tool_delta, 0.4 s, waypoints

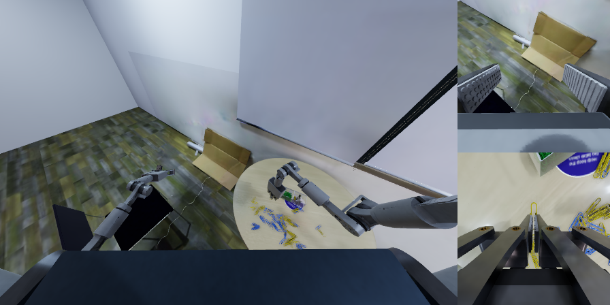R 290 823 404, 12 99 11, 53 3 -85, 2. L -431 720 554, 3 65 76, 100 -3 -1, 81. Base. Camera 904, 0 70 71, 100 1 0

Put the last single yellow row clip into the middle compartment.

R596578502509517451499 L500500500 B500500501
